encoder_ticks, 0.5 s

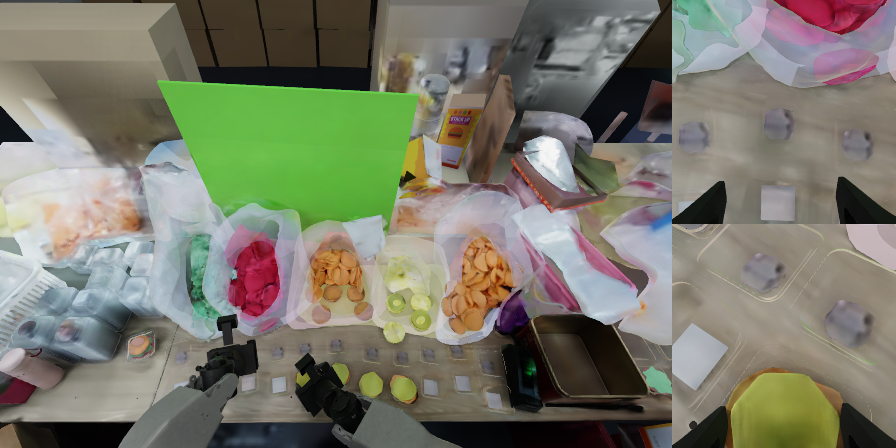R joints -3 -19 63 84 -26 -21 -15, 348 132 39, 50 50 -71, 68 -73 -4, 60. L joints -20 41 -20 -110 68 30 -48, 386 304 134, 48 12 -87, 21 -98 -2, 59. Torso joints -100. Base. Camera 159 59 943, 63 0 -78, 0 -100 0
2015,1829,2762,3002,1754,1804,1872,60,1817,2511,1817,799,2826,2395,1506,59,-100,0,0,2048

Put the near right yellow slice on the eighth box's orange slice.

2019,1819,2752,3057,1744,1757,1853,59,1817,2511,1817,799,2826,2395,1506,59,-100,0,0,2048
